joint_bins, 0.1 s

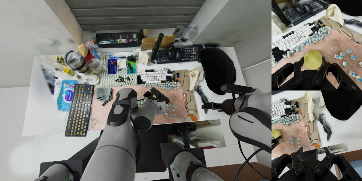R joints -12 -14 -16 -166 -8 152 -8, 309 -513 159, 0 0 -100, -24 -97 0, 88. L joints 106 -56 -156 -106 25 195 -49, 417 -241 20, 42 -40 -82, -69 -72 0, 71. Camera 320 -65 714, 21 -5 -98, -7 -100 4

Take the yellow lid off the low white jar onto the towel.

128 128 128 128 128 128 128 255 128 128 128 128 128 128 128 89
